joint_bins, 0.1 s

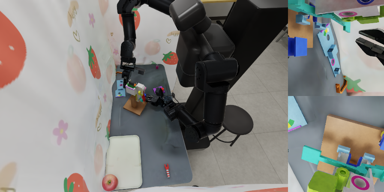R joints -108 -21 157 -112 -1 11 3, 402 -90 136, 22 37 -90, 24 88 42, 14. L joints 4 33 -71 -94 18 -13 33, 253 -19 51, 79 -52 -33, -55 -83 -1, 17. Camera 323 575 956, -5 -56 -83, -100 10 0

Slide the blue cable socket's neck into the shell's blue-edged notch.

128 128 128 128 128 128 128 32 127 125 129 133 129 125 126 0
